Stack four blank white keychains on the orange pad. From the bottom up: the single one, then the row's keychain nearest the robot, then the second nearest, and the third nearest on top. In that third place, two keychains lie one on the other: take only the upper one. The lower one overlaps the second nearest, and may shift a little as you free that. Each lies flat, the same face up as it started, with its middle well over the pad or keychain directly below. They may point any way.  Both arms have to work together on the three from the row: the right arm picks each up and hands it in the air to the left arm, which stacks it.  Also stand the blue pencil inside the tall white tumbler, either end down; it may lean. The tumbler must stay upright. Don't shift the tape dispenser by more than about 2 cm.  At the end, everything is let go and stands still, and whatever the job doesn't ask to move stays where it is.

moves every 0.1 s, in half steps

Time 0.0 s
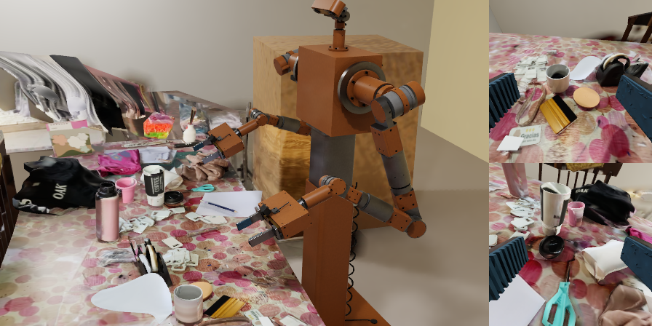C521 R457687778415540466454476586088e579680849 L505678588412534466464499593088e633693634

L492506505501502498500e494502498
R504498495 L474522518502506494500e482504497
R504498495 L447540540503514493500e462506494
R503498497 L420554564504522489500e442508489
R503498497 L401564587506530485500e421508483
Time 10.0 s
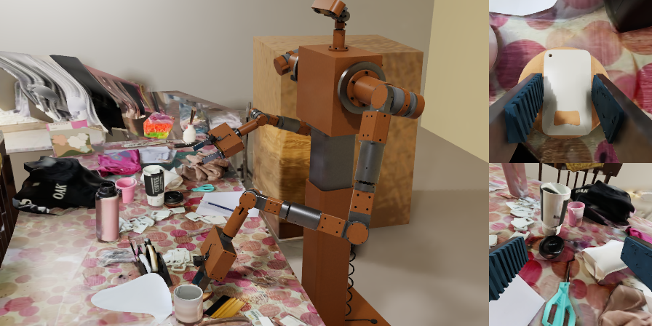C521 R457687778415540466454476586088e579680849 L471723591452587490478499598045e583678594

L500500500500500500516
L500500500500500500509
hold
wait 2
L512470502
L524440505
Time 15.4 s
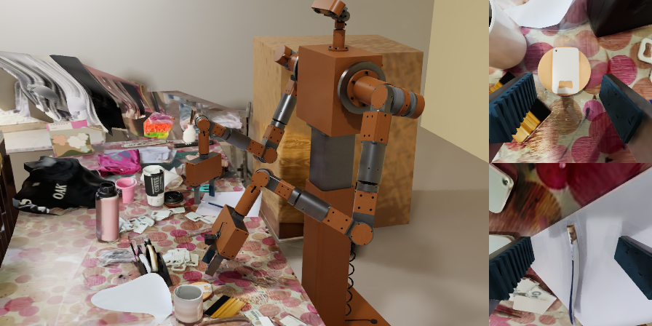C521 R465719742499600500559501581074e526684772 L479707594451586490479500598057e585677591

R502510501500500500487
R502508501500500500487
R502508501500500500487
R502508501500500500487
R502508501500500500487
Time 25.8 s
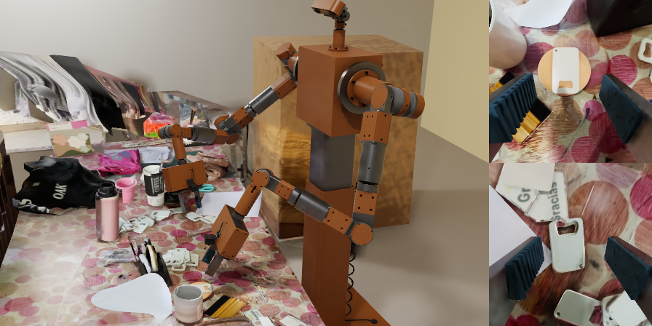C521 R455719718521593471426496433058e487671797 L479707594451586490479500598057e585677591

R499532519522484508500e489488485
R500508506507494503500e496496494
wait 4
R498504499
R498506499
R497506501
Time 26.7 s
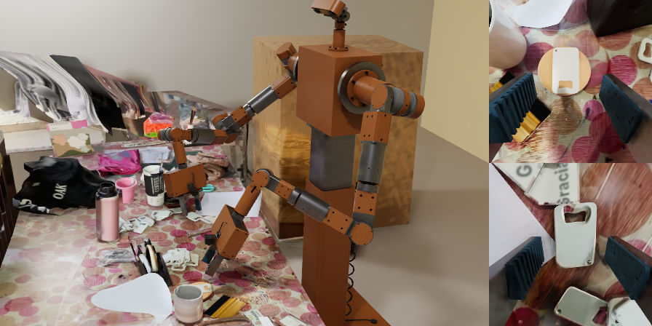C521 R454723721519597483430501428058e486670795 L479707594451586490479500598057e585677591

R497506501
R500506500
R501506498
R500508500
R500506500
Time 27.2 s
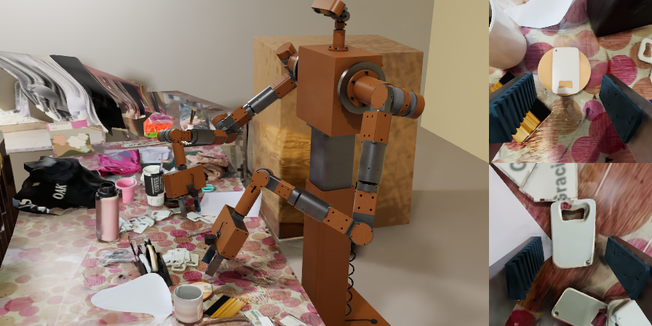C521 R454724721519597482430501428058e486670795 L479707594451586490479500598057e585677591

R498504499
R500506500
R500504500
R500504500
R501506498
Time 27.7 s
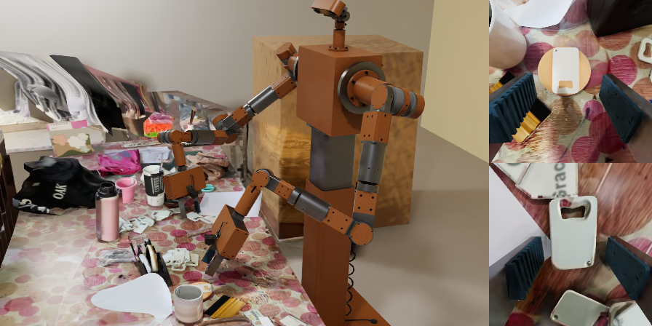C521 R454725721519597482430501428058e486670795 L479707594451586490479500598057e585677591

R501508498
R500508500
R500506500
R500500500
R500500500
R500500500
R500498500
R499498502
hold
R500500500500500500495
R500500500500500500495
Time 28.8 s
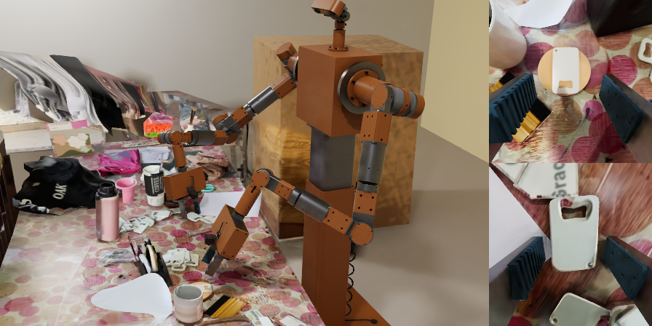C521 R454726721519597482430500428054e486670795 L479707594451586490479500598057e585677591

R500500500500500500495
R500500500500500500495
R500500500500500500495
R500502500500500500495
R500500500500500500495
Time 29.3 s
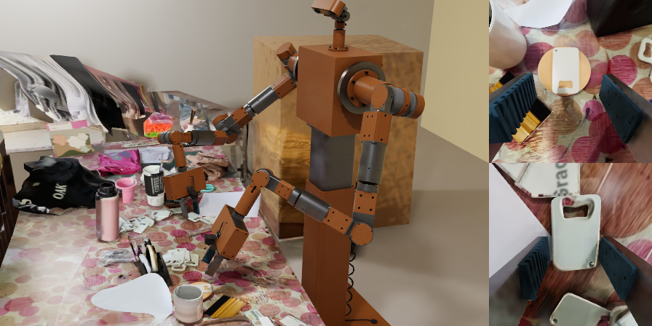C521 R454726721519597482430500428045e486670795 L479707594451586490479500598057e585677591

R500500500500500500495
R500500500500500500495
R500500500500500500495
R500500500500500500495
R501482496500500500495 L499490515501508503500
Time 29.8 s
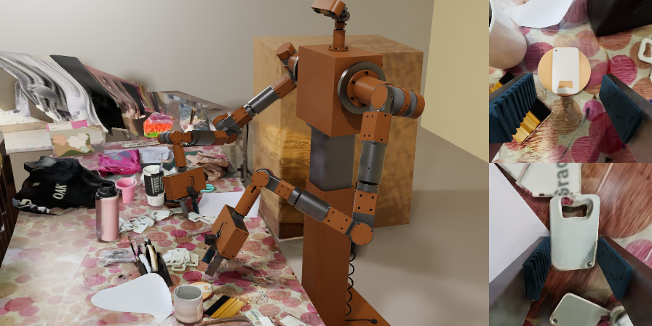C521 R454726721519597482430500428042e486670795 L479707594451586490479500598057e585677591

R503466493500500500508 L499480530502518505500
R508448478498504499500 L501468549502528507500
R514434463496508499500 L502458563503532510500
R518430453494508498500 L502454567505534510500
R518434451495508496500 L501454565503536510500
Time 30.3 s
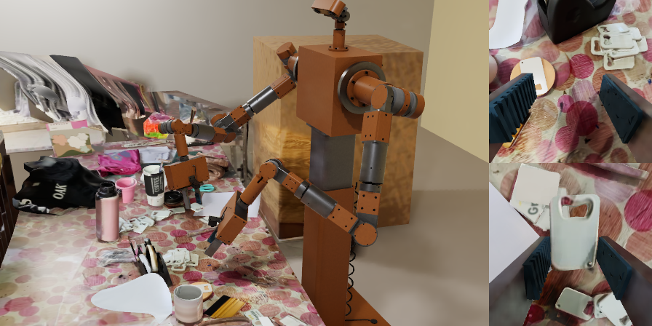C521 R458712714520596480427501432042e485667789 L480698609444583508507495600057e587676587

R520436448495508496500 L501454565503536510500
R520438448494508498500 L501454565505534510500
R521438446494508498500 L502452567505534510500
R521442446497508497500 L501454565503534510500
R524440443495506496500 L500452568503534510500
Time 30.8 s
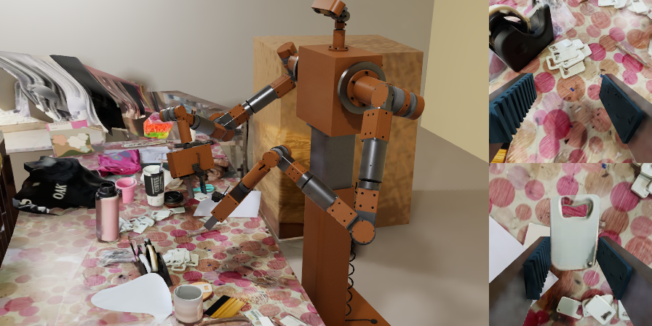C521 R463695699521594474422500438042e484662778 L480686628444577530540494591057e583671583

R524442443494506498500 L501454565503534510500
R523444445496508499500e512480445 L501454566505534510500
R523442445495508496500e514480441 L501454565505534510500
R526442442495508496500 L501452565503534510500
R524444443494508498500 L501452566503534510500
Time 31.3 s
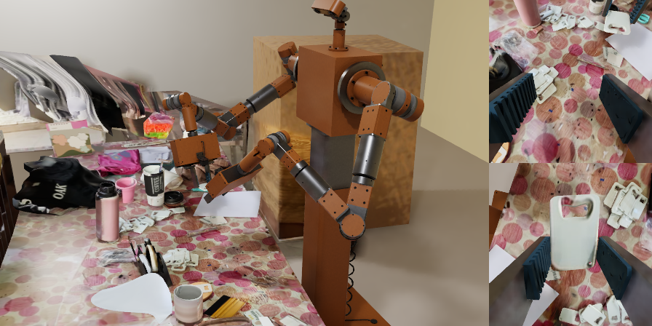C521 R470680684522592468417500444042e486656764 L481673647450570551569496573057e576666581

R524442441494508498500 L500452568505536510500
R524444443495508496500 L501452566505534510500
R521452450497506497500 L500460556503530510500
R517462461496506499500e518480458 L500468545503526508500
R508480479e516492474 L498482523503512503500
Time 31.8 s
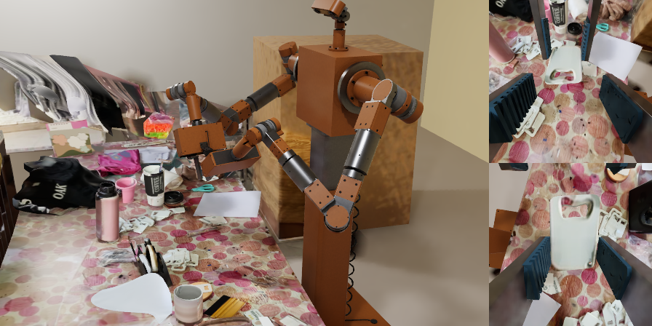C521 R474669673521591464413500450042e488649753 L482663661461565566586499551057e566661582

R505494493 L498494506
hold
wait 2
L497504503
L496506505
L495506507
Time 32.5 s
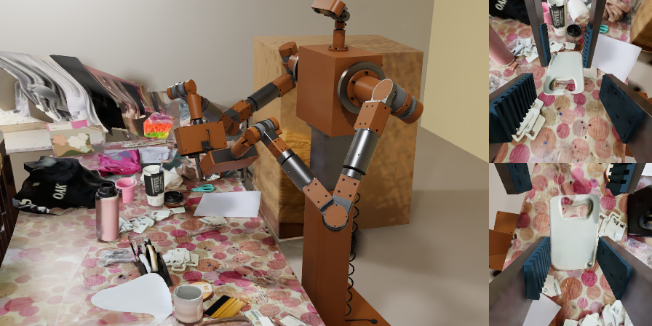C521 R475667671521590463413500450042e489649752 L481663662461564566586500551057e565661583

L495506507
L496504505
L496504505
L494504504499502502500
L495506507
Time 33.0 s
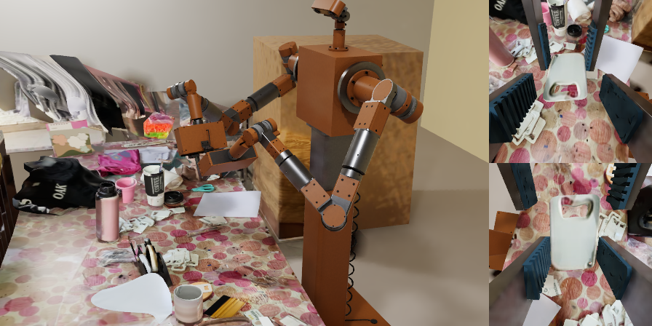C521 R475667671521590463413500450042e489649752 L479664664461564566587500550057e564662584

L496506505
L496504505
L496504505
L496506505
L496504505
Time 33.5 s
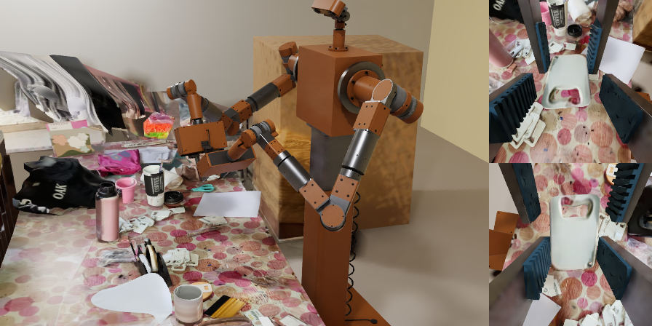C521 R475667671521590463413500450042e489649752 L478665665461564566587500550057e564662585

L497502503498500499495
L497502501500500500495
L499500502500500500492
L502500501500500500492
L500500500500500500492
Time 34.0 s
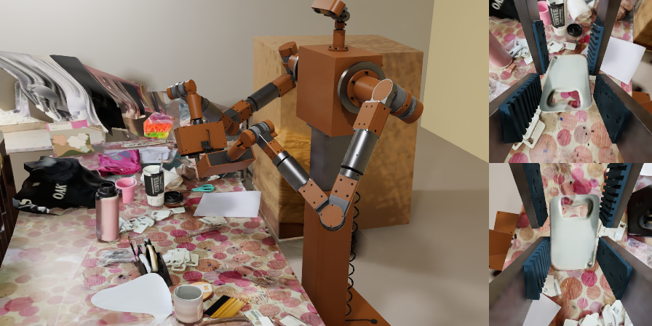C521 R475667671521590463413500450042e489649752 L478666666462564566587500550045e564662586

L500502500500500500492
L500500500500500500492
L500500500500500500492
L500500500500500500495
R501500498500500500517 L500500500500500500495
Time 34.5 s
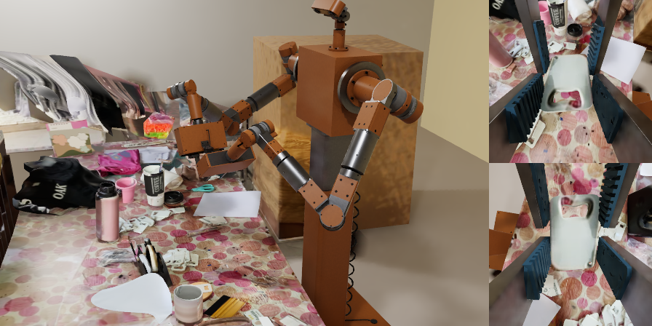C521 R475667671521590463414500450045e489649752 L478666666462564566587500550041e564662586

R500500500500500500517 L501500498500500500506
R500500500500500500509
hold
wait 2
R492476516
R482454532
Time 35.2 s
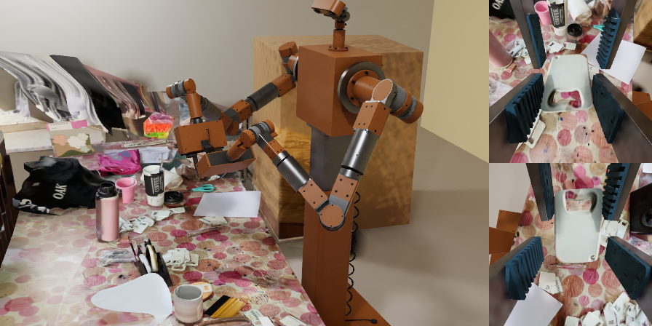C521 R474665674522591464414501450058e488648753 L478666666462564566587500550041e564662586

R484468520
R494492504
hold
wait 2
L490502492504494501500e507508505
L466512466511478504500e533534515
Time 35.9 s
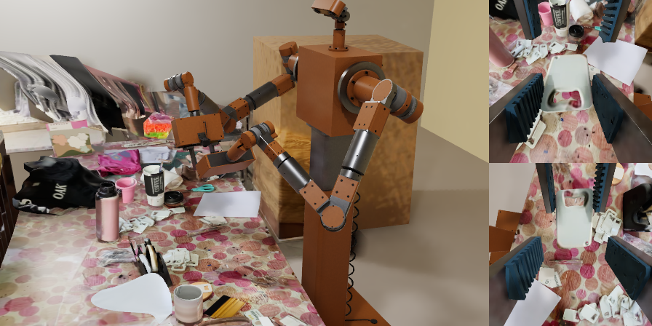C521 R472662675521590463413500450058e486646753 L476666664458562566584500554041e567665587

L444532421519456507500e567562527
L441556373522440508500e600582540
L459584326518430509500e627586550
L495606293511424506500e640576555
L536620281504426501500e645562559
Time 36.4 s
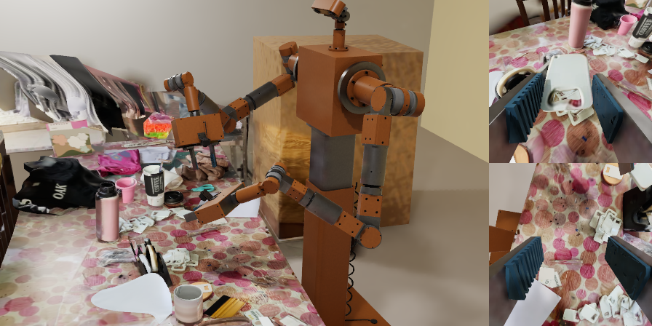C521 R472662675521590463413500450058e486646753 L466684620420549535538497592041e594683598

L568612303496438499500e630542553
L578592339493452497500e607526545
L559558405494472498500e569514528
L525522467498490499500e525504512
L505506498
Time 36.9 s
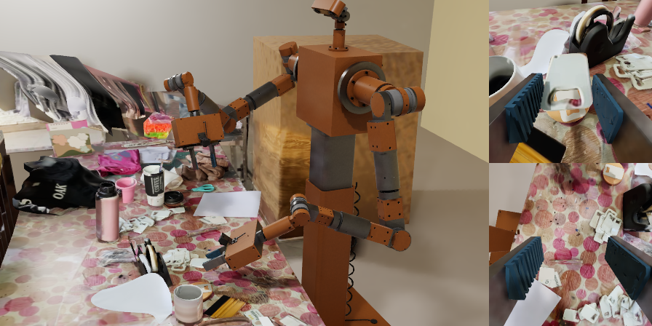C521 R472662675521590463413500450058e486646753 L478701591414550507508500600041e614689606

hold
hold
hold
L494522498e499500502
L482574497e497502507
L478614496e498504512
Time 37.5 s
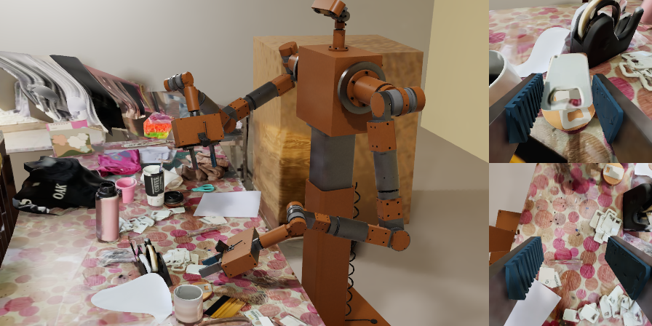C521 R472662675521590463413500450058e486646753 L475710590413549507508501600041e614689607

L488596498e498504510
L498544499e499502504
L500508500
hold
hold
hold
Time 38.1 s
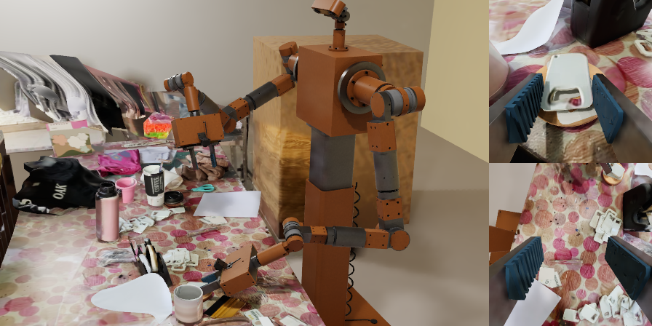C521 R472662675521590463413500450058e486646753 L475720590414550507508500600041e614690608

L500500500500500500517
L500500500500500500517
L500500500500500500510
hold
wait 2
L511470498
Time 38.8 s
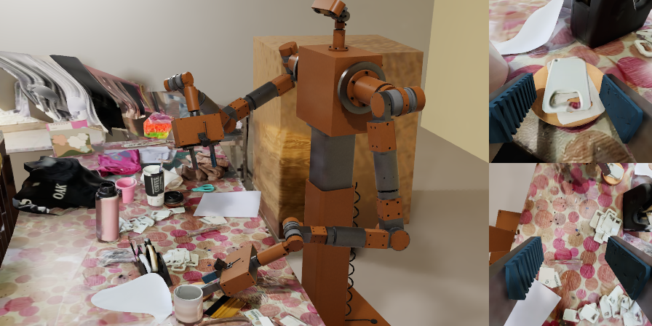C521 R472662675521590463413500450058e486646753 L475719591414550507508500600057e615690608

L524440498
L537432497
L549432495
L531466497
L509492499
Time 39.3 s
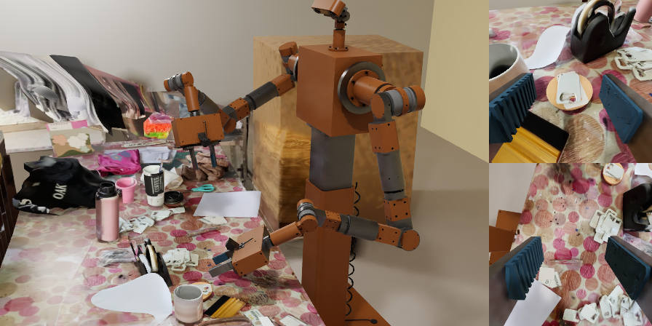C521 R472662675521590463413500450058e486647753 L483704590413549507508501600057e620689606

hold
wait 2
R497504501501504498500e502502501
R488518504503516497500e509514505
R474540507503532497500e517532511
R464560516504548495500e530550518
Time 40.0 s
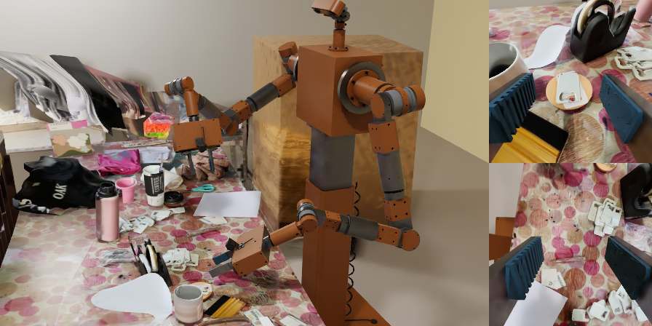C521 R470666676518591463408503461058e488650754 L483704590413549507508501600057e620689606

R455574528505562491500e539558521
R447588540508572490500e548566525
R445598556510578491500e553568529
R446608576510584491500e562572534
R447612595509588493500e569570537
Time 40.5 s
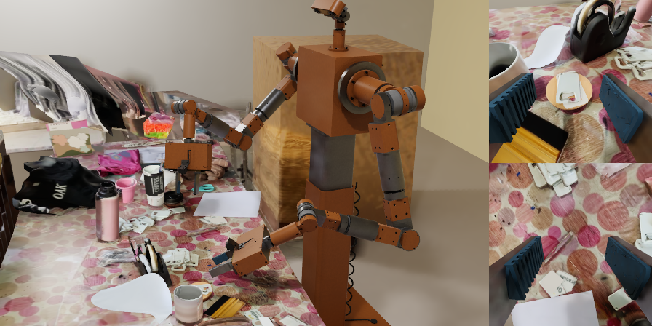C521 R453693692495594465409510540058e502668762 L483704590413549507508501600057e620689606

R457608608509584493500e569564537
R463606621510582495500e569556537
R474594625513576499500e568548534
R484582620513568501500e561538530
R492564606510554502500e552530526
